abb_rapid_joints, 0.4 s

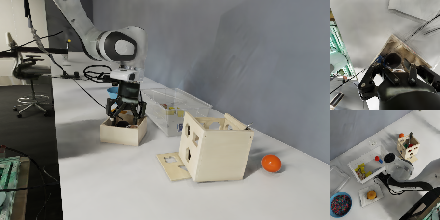R joints 27 1 -12 -138 -4 130 107, 425 103 35, -17 -10 -98, 99 1 -17, 73. Camera 208 -636 356, 44 85 -31, 90 -44 5
MoveAbsJ [26.8,1.3,-11.9,-138.5,-3.7,129.7,107.4], vmax, fine, tool0;
g_MoveTo 73.1;

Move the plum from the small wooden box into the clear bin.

MoveAbsJ [26.7,0.8,-11.6,-139.3,-3.3,130.0,108.2], vmax, fine, tool0;
g_MoveTo 73.8;
